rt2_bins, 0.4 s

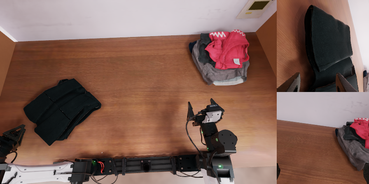R 243 -244 179, 99 6 -13, 8 -99 12, 91. L 181 580 69, 86 -27 -44, 30 -44 85, 40. Camera 71 28 797, 35 -1 -94, -4 -100 0

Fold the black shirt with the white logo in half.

0 128 128 128 128 128 128 0 119 131 132 128 128 128 144
